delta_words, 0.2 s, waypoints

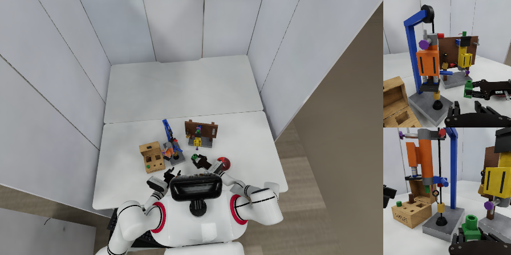R -3 1250 492, -72 26 64, 66 0 75, 30. L -114 1170 381, 41 42 81, 89 0 -45, 35. Camera 1326, -2 87 50, 100 2 0

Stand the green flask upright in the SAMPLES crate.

R left 20 up 5 near 19 ccw 3 close 11 L left 17 down 2 near 17 tipnear 2 tipleft 1 open 1
